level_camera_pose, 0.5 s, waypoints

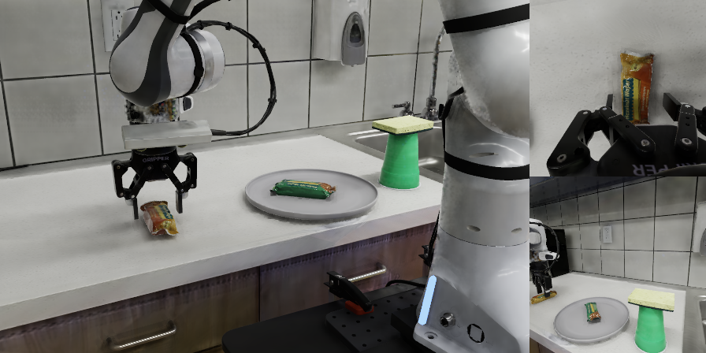R -186 377 905, 0 100 0, -93 0 -37, 73. Camera 402, 0 32 95, 100 0 0
R454594476500600500407500463073

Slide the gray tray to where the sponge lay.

R487584481500600500417500444088
